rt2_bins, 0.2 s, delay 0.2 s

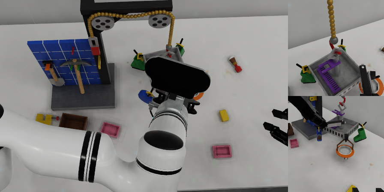R 309 -238 142, 55 57 -61, 74 -67 3, 30. L 375 -36 159, 61 -21 -77, -37 -93 -3, 10. Camera 102 53 794, 39 -2 -92, -6 -100 0

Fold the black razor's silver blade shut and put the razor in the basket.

0 128 127 128 128 128 128 132 132 137 119 119 126 172 255
